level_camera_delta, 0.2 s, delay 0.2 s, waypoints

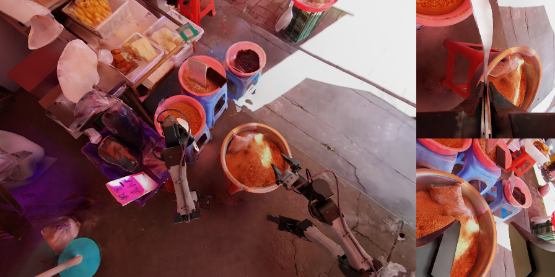R 314 830 144, -65 21 73, 52 -58 63, 60. L -81 864 272, 16 74 65, 74 -53 42, 5. Camera 1671, 0 96 29, 100 0 0

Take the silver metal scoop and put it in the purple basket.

R502509500496501500501 L417516466486495531495
